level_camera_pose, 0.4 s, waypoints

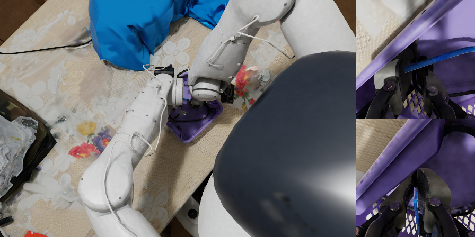R 61 939 218, -6 100 0, -9 0 -100, 4. L -34 946 195, 1 100 4, 100 -1 -1, 4. Camera 962, 0 99 16, 100 0 0
R515735304494600500491500400004 L492736299501600504600499499004

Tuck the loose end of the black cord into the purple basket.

R515735305495600501491500400000 L491737298501600503600499498000
